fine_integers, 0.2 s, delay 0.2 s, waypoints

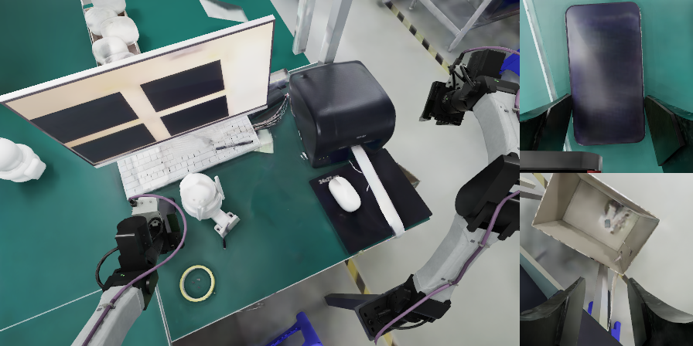R 408 -644 109, 40 -32 -86, -62 -78 0, 44. L 418 192 22, 69 -17 -71, -24 -97 0, 77. Camera 172 9 806, 36 -16 -92, -39 -92 1
40829,-64393,10877,27131,-9465,7480,4430,41751,19157,2233,27990,-3414,11619,7726

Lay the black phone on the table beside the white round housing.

40854,-64403,10877,27094,-9454,7548,4436,41524,19161,1840,27996,-3431,11585,6200
